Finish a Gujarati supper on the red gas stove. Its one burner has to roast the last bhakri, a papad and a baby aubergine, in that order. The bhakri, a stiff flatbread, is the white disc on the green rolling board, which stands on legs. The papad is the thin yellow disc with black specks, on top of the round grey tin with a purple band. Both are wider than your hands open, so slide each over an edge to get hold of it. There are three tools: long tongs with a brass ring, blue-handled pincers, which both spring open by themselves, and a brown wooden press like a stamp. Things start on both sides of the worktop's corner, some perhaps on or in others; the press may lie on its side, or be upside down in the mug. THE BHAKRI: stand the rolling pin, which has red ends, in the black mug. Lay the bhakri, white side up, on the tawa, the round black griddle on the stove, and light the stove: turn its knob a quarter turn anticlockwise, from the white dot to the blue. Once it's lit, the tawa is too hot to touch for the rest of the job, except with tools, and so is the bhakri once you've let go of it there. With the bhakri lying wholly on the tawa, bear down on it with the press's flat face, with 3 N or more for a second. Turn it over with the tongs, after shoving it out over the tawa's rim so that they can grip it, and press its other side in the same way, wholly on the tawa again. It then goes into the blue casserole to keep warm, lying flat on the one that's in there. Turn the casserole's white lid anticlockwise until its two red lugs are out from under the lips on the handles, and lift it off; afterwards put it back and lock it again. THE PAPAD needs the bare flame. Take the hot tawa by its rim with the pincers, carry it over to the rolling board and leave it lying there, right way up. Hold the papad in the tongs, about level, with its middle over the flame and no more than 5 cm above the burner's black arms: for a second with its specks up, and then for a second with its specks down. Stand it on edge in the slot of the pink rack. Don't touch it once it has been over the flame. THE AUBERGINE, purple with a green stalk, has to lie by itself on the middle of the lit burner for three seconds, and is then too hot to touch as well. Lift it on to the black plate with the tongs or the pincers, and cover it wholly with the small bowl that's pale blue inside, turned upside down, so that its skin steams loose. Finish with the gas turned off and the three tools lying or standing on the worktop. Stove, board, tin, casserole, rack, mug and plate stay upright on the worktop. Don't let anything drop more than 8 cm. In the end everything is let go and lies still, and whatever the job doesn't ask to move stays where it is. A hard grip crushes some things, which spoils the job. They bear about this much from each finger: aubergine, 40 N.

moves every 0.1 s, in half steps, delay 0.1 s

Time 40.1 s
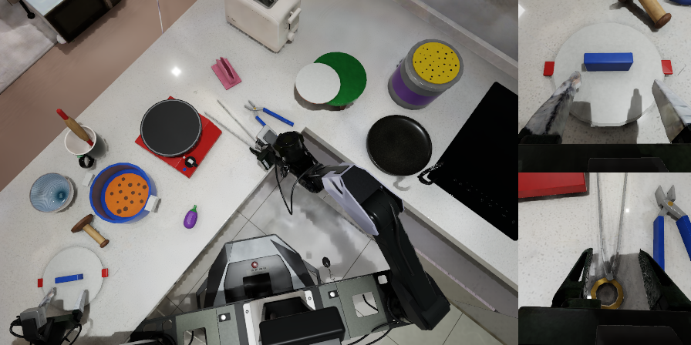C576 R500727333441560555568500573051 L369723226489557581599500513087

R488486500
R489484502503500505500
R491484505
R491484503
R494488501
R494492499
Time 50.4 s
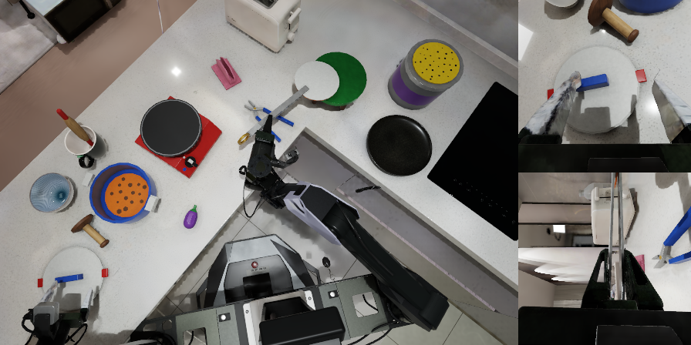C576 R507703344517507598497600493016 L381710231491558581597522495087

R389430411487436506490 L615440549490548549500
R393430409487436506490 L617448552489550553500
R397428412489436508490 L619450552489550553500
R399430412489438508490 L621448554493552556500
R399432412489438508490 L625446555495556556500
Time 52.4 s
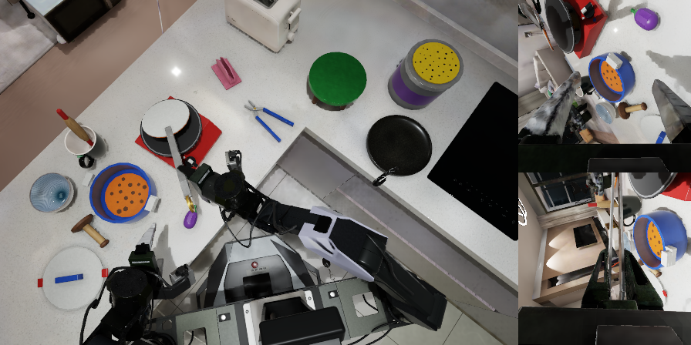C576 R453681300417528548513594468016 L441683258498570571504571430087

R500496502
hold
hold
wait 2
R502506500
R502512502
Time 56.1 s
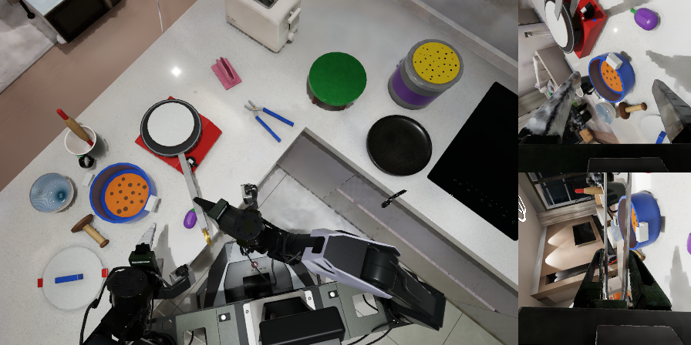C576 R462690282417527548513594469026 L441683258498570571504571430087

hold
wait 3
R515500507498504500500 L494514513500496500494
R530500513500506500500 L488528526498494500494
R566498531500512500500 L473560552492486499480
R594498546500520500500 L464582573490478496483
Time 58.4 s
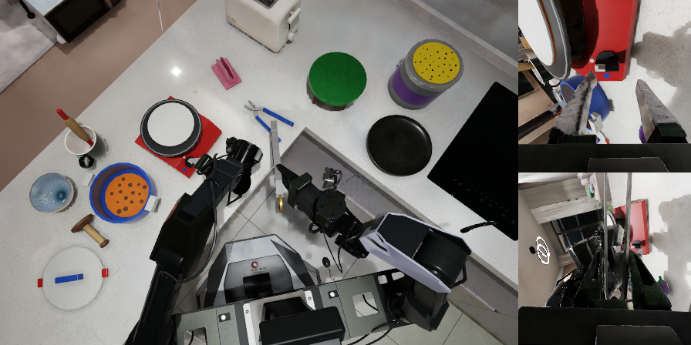C576 R512689303438527573501594467026 L458714312441571538559571462050

hold
hold
hold
hold
hold
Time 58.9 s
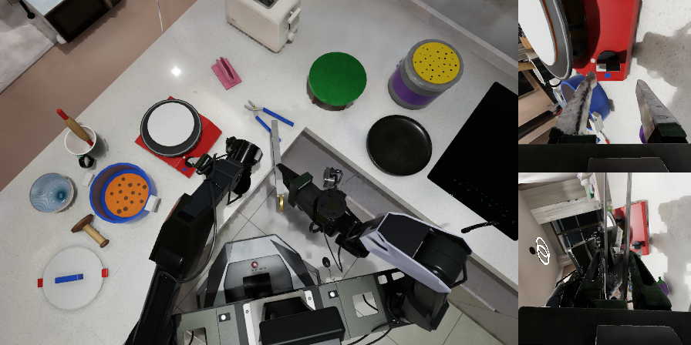C576 R512689303438527573501594466026 L458713312441571539560571462050

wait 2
L483514507
L465528515
L455538515
L457540515
L472530512
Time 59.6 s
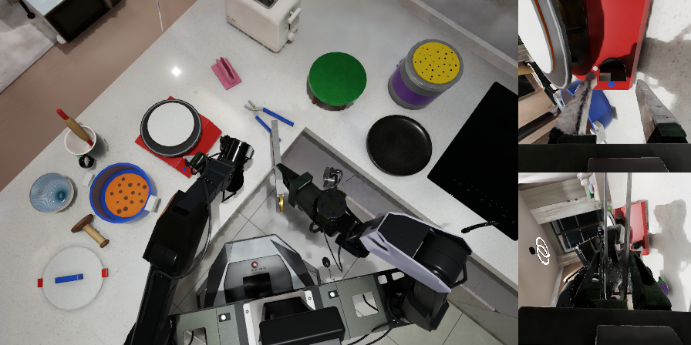C576 R512689303438527573501594466026 L453717315441570540559571462050

L483522507
L493516503498500498460
L498512500498500498460
L494502501500498502473
L494502501500498502476
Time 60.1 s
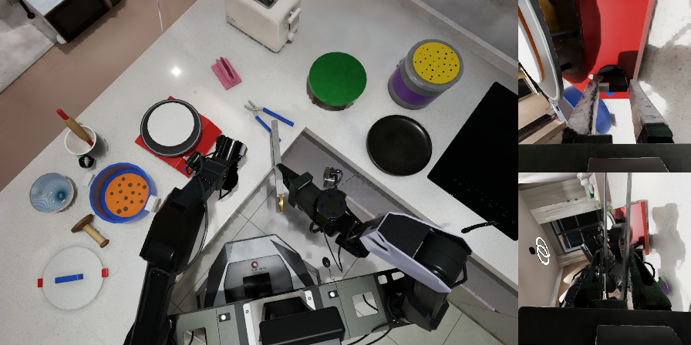C576 R512689303438527573501594466026 L451721316442571539560570461034

L494502501500498502476
L494502501500498502476
L494502501
L494502501
L494502501
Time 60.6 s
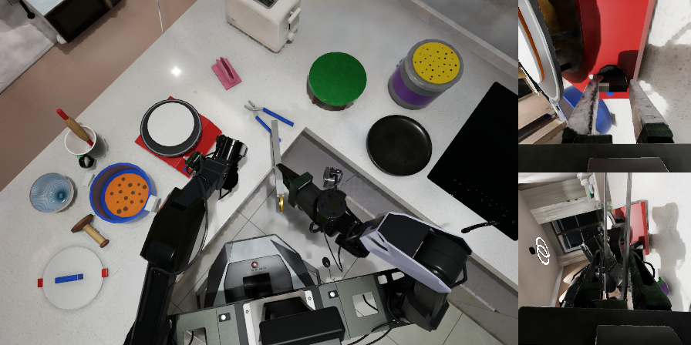C576 R512689303438527573501594466026 L451721316442571539560570461034

L494502501
L494502501
L494502501
L494502501
L494502501
L494502499
L494502501
L494500501
L496500501
L494500501
L494502501507490495490
L494502499516482490490
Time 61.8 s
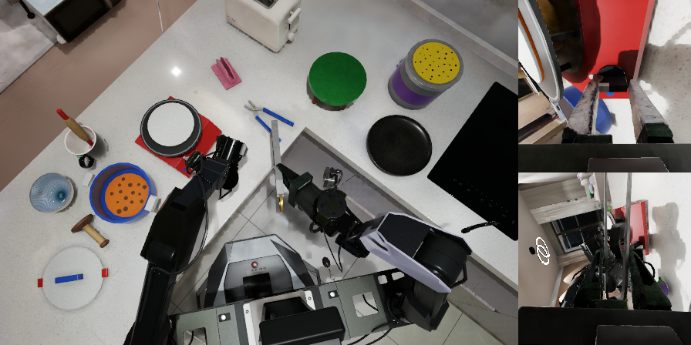C576 R512689303438527573501594466026 L451721316442571539561570463034

L494502499529466483490
L496500501541452474490
L496500501543448473490
L496502501541448472490
L496502501543446471490
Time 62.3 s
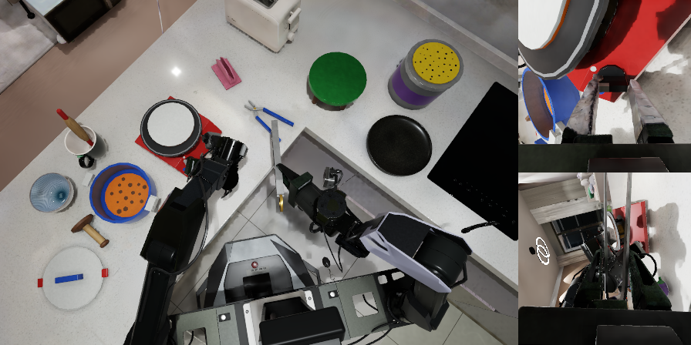C576 R512689303438527573501594466026 L451721316441571540580559512034

L496502501543446471490
L496504499541448470490
L496504499543448471490
L496504499543448471490
L498502502541448470490
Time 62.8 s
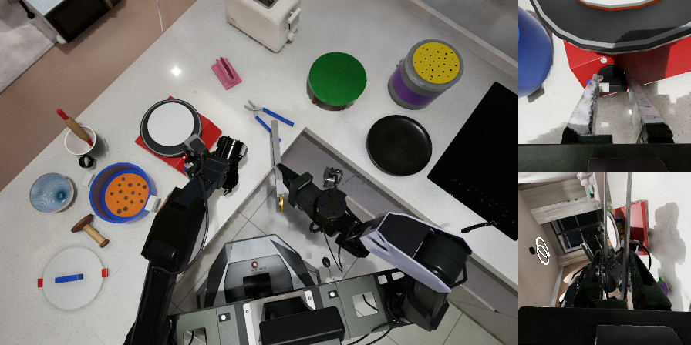C576 R512689303438527573501594466026 L451721317441571539570520568034

L498502502530462477490
L498504500519476485490
L498504500510488491490
L498502502503496494490
L498502502501498496516
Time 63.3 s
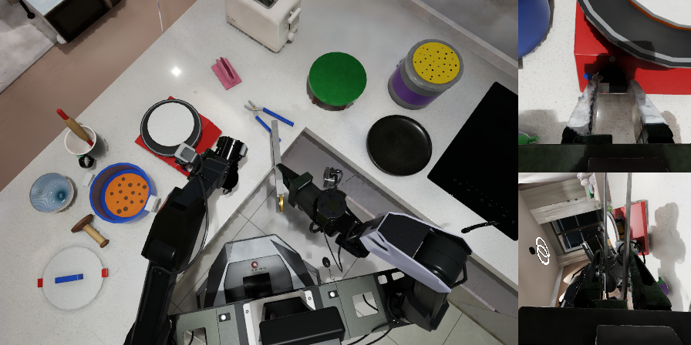C576 R512689303438527573501594466026 L451721317441571539552497585034

L498502502501498496516
L500502500500498498513
L514500498
L514500498
L510500500
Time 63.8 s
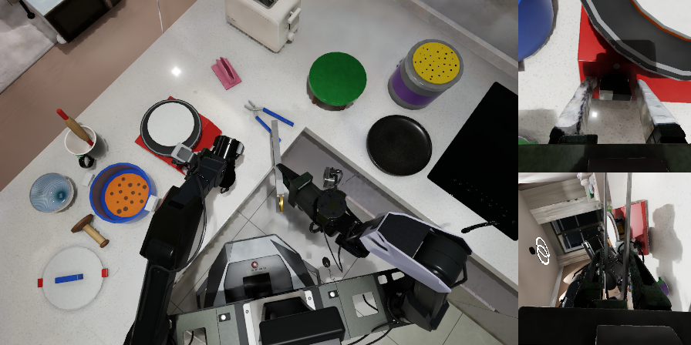C576 R512689303438527573501594466026 L449721317440570538550496586049

L504500499
hold
hold
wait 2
L509488493
L518478489
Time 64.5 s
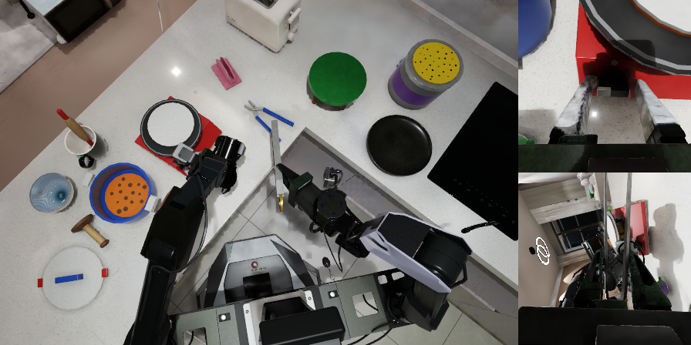C576 R512689303438527573501594466026 L450721317440571538550496586049

L528456480498506502500
L533438473498510502500
L506428466488526510500
L476430464479542519500
L446438459476548522500
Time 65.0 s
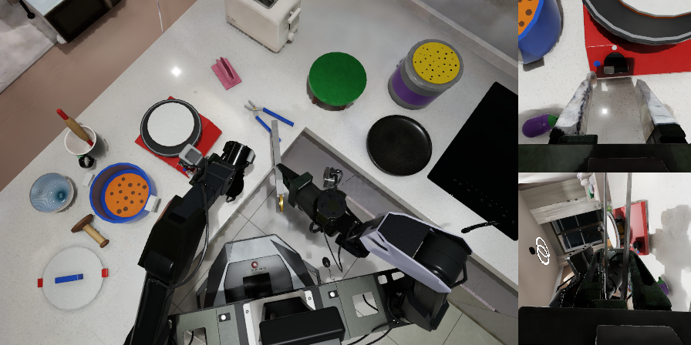C576 R512689303438527573501594466026 L455711310443571541563507577049

L436442459474550522500
L433454454472550522500
L434466457472550522500
L433482454472550522500
L433492454474548522500
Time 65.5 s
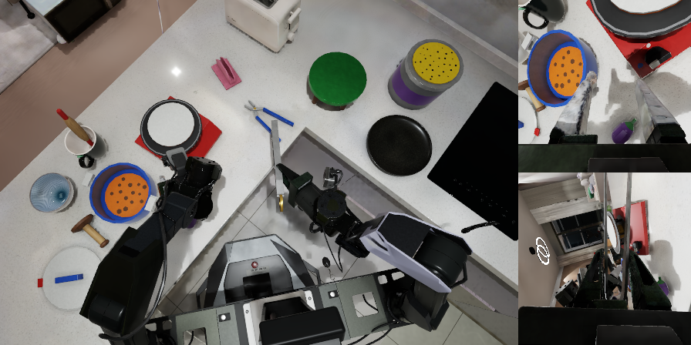C576 R512689303438527573501594466026 L441700300450572549587539531049

L433496454474548524496
L435500455472550524500
L435502455472550522500
L433500454472548522500
L433500454472548524500
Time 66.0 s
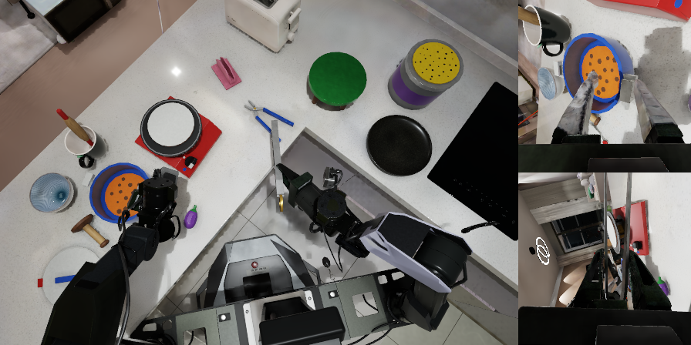C576 R512689303438527573501594466026 L426700290460576552577558474046

L432500456472548524500
L433500454472548524500
L432500456472548524500
L432502456472548524500
L433504454472548524500
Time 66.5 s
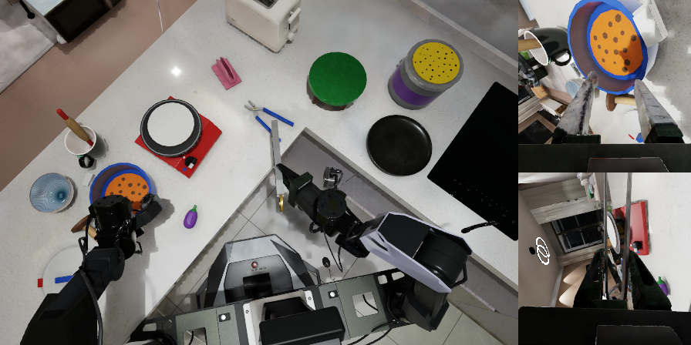C576 R512689303438527573501594466026 L411701280468581549537558428046

L433512452470548523500
L433518452470548523500
L433534452470546523500
L435546451470546523500
L437562451468546523500
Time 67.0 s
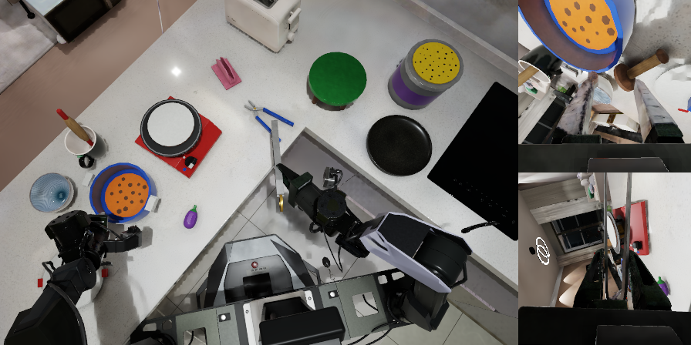C576 R512689303438527573501594466026 L395706269470586541478535409046

L437566451468546521500
L454554462477534514500
L466538472484520510500
L482518487493508505500
L493506495
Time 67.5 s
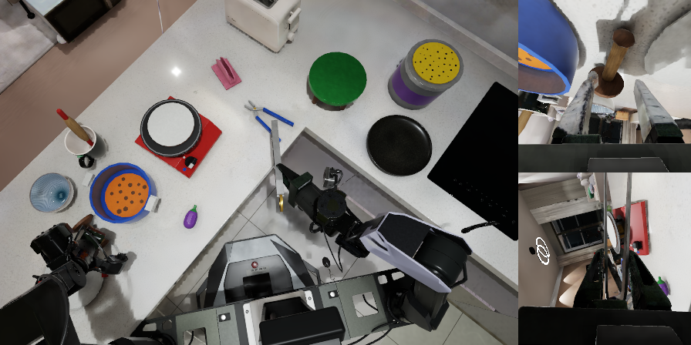C576 R512689303438527573501594466026 L385717262469589534449515415046

hold
hold
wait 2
L493514503
L489526508
L484546512
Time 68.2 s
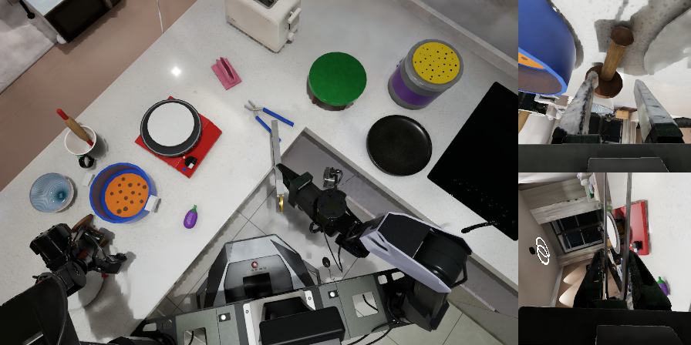C576 R512689303438527573501594466026 L384718262469589534450515415046

L482556513
L486552512
L489542508
L493526507
L493516505
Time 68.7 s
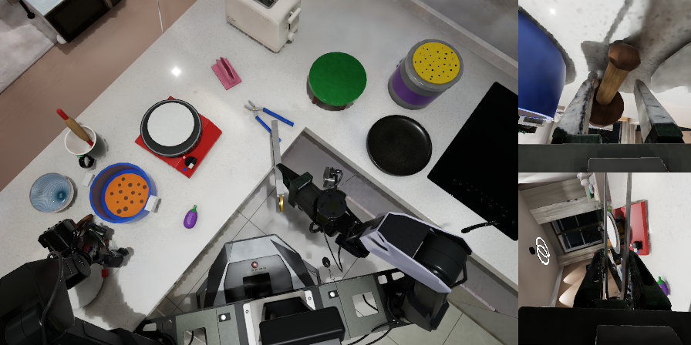C576 R512689303438527573501594466026 L380729265469589533450515415046

L495508503498500500460
L498502502500500500460
L498498502500500502469
L500500500500500502480
L500498502500500500480
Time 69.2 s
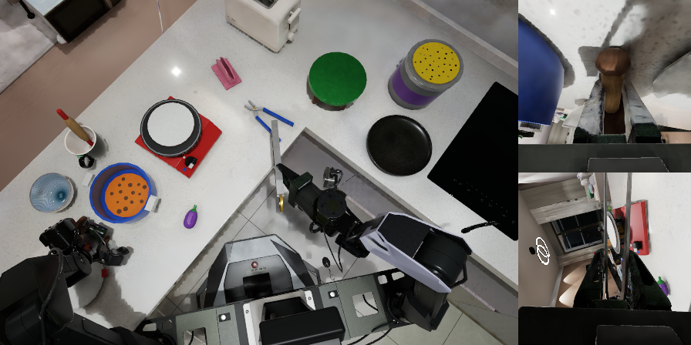C576 R512689303438527573501594466026 L380730266469589533450515415020

L498498502500500500480
hold
hold
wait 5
R498506500502492500500 L500486500
R496510499504482501500 L500472500
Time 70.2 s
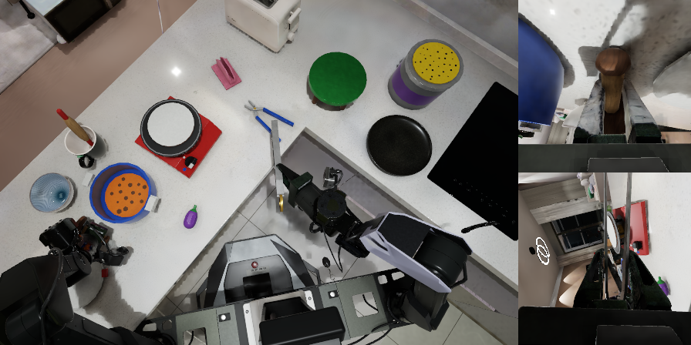C576 R512689303437527573502594467026 L380730265470590532450514414020

R493524503508464503500 L501440506502498498490
R493536507511450506500 L504414513505498497490
R498550514512448504500 L518398537509490483490
R501558516510448504500 L531394556511482469490
R497556518510446504500 L545398572512480462490
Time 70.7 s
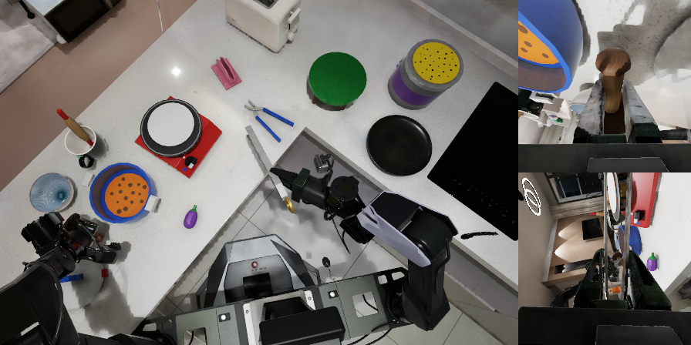C576 R508693301410516541507597478026 L383715268478592531458520411020

R497554520512446504500 L550402579511480457490
R495552517509448506500 L555418584512478453490
R493552515509448506500 L557432586512476449490
R494546513506462503500 L563452587511476447490
R496536513502476500500 L562462589511474445490
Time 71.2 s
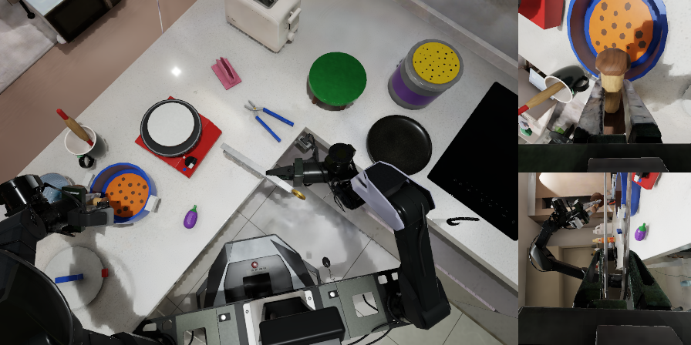C576 R506701302400508494508599493026 L398694287510591540493541409020

R499520506500488500500 L566466590511474443490
R499510506 L565466588511474445490
R500504502 L566466590513474445490
L566464590515474446490
L567466588513476445490
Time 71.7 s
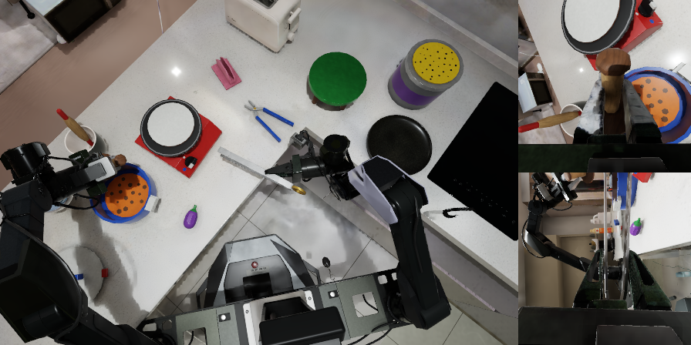C576 R506705303401508486509599495026 L416683312543569558545539420020

L567468586513476443490
L569484586513476443490
L569504582513476445490
L570530580513476447490
L570546578511476447490
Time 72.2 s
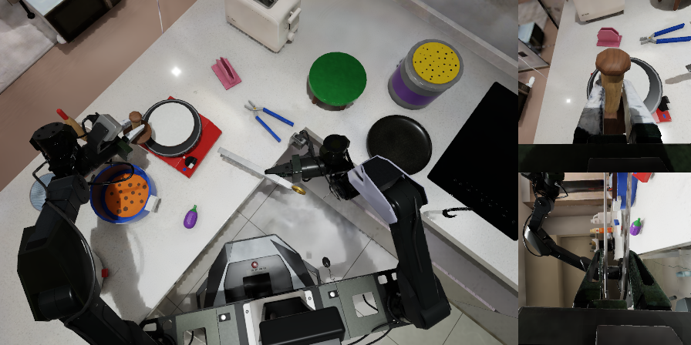C576 R506705303401508486509599494026 L430677333553537576576519437020

L556548556507484461490
L540542537504492474490
L519518517502496488490
L505502505
L500494500
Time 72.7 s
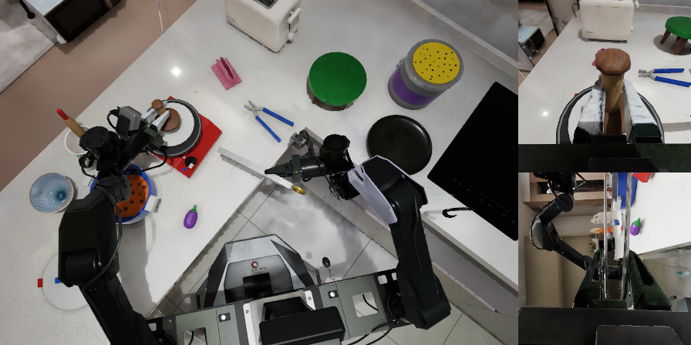C576 R506705303401508486509599494026 L440686343552521582585498447020

L500492500
L500492500
L500494500
L500496500
hold
hold
